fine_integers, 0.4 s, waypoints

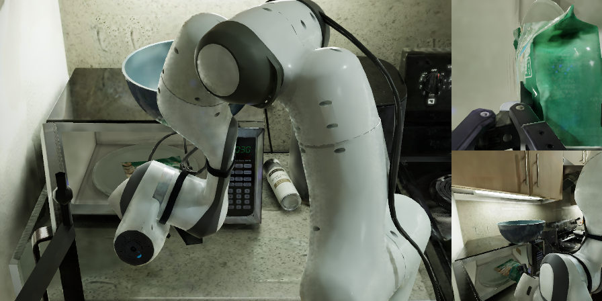R 500 312 126, 95 -10 -31, -31 -1 -95, 47. Camera -675 237 928, 86 -5 -51, -5 -100 0
49966,31166,12628,-14119,15048,-11290,4743

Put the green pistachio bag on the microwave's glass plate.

53685,32918,7995,-14436,15008,-10981,786
